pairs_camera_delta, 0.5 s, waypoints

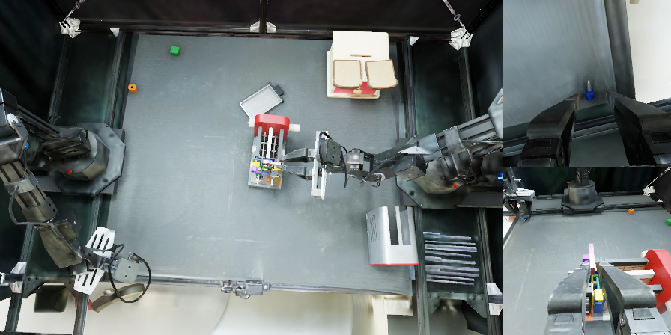R 66 -9 893, -96 -6 27, 13 -96 26, 6. L -372 241 993, 2 29 96, -28 92 -27, 31. Camera 1035, -1 -26 -97

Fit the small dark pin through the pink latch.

R: position x=+0 y=+0 z=+0 rotation rx=-0.1 ry=+0.4 rz=+0.3 grip=-6 | L: position x=-4 y=-5 z=+10 rotation rx=+1.3 ry=-1.1 rz=-0.7 grip=+1
